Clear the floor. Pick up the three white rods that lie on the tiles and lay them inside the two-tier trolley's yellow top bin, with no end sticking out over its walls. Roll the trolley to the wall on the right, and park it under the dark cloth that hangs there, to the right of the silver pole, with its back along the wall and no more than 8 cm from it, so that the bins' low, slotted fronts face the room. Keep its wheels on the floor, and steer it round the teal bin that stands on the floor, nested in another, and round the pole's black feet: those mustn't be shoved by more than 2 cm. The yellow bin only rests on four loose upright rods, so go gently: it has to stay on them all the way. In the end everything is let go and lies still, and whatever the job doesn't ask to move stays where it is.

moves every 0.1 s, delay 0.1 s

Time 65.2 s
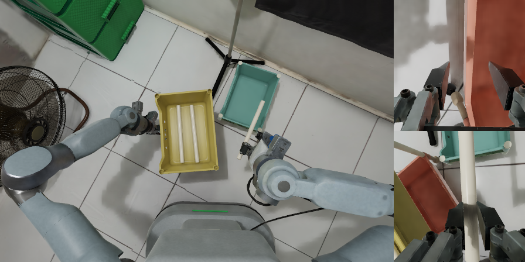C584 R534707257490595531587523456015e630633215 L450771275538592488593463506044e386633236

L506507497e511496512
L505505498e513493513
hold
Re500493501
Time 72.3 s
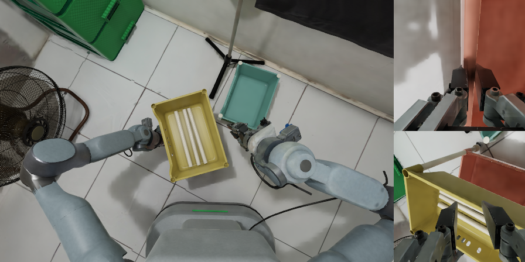C584 R520693271462585536542550424029e628653208 L461786263540592497589462525008e393638241

R534508504498506501500 L514499482499492499500e484512483
R533510503499505500505 L513499482499491499500e482516479
R533511502499504499505 L514499482499490499500
R533512500499503498500e505504470 L515499482499491499500
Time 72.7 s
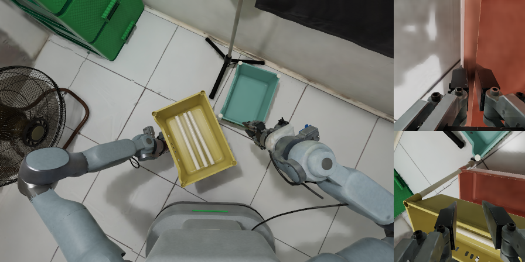C584 R534697273464586537535549420031e632655194 L466786258540591502585462537008e387642235

R533513499499503498500e504503470 L515499481500492499500e489516482
R533514498499502498500 L516499482500492499500e488519479
R533515498499501498500 L517499482499491499500
R532517495499501497500e505493473 L517499483499491499500
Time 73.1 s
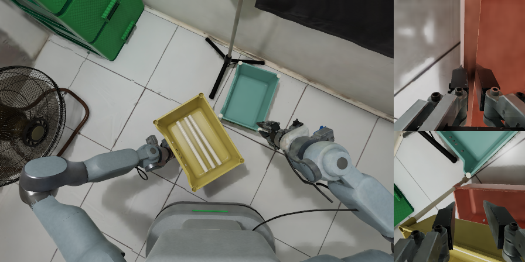C584 R547702273468587537535547419033e635653182 L471786252540591507579461547008e384648230

R530518493499501496500 L517499483499491499500e495519483
R529519491500499496505 L518499484499492499500e494523480
R529519490500498496505e504486474 L518499484499491499500
R527521486499498495500e501492474 L518499486500492500500
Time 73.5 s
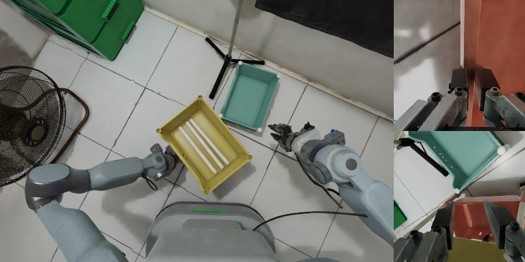C584 R560709270472589537538546419036e638646171 L477786246539591512572461558008e383655224

R524521485500498495500 L519499486500492500500
R522521481501497495500 L520499486500492499500e500525481
R519522477501496495500e488520463 L520499486499492499500e499528476
R512522474501496495500e482533459 L520499487499492499500
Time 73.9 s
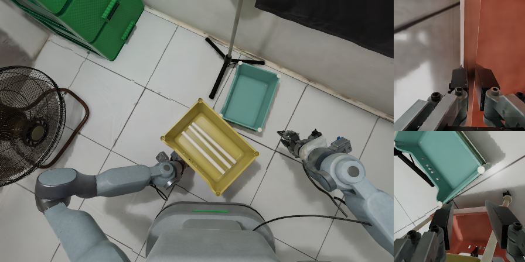C584 R570718264478590538545543422038e637643160 L484786241537591517565462566008e384662221

R507521473501496497500 L519499489500493499500
R503519471501494497505 L518500489500493499500e505523482
R501519470502495496505 L517500489499493499500e505526477
R496518468502495497505 L516500490499493499500
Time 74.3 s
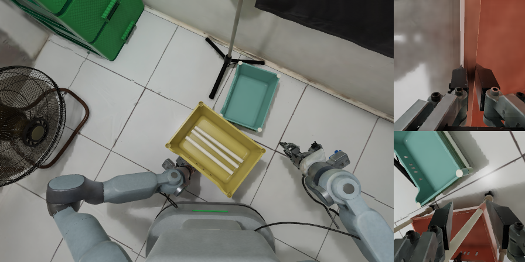C584 R575727254482590539553542426040e631651144 L491785237535591521557461573008e387671215

R493517467501494498500 L513500492500495500500
R492516468502494498500 L511500494500496500500
R490516468502495498500e480494464 L509500495500496500500e503517478
R487516466501495499500 L507500496e501517474
